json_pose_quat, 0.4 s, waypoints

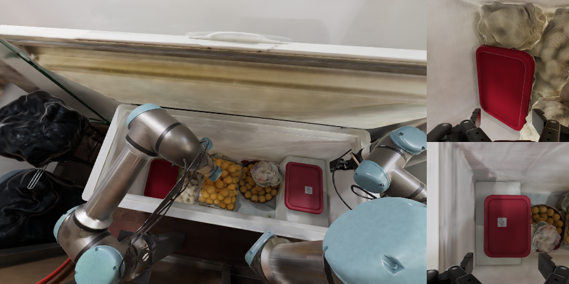R 427 -486 660, -4 1 -100, 2 100 1, 88. L 442 301 291, -31 62 -72, 7 -74 -67, 74. Camera 182 -47 1456, 36 12 -92, 15 -99 -7
{"right": {"position": [0.427, -0.486, 0.660], "rotation": [0.020, -0.010, -1.000, -0.005], "gripper": 0.088}, "left": {"position": [0.442, 0.301, 0.291], "rotation": [0.352, -0.922, -0.090, 0.135], "gripper": 0.074}}

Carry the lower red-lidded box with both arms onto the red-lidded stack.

{"left": {"position": [0.433, 0.332, 0.210], "rotation": [0.407, -0.898, -0.109, 0.127]}}
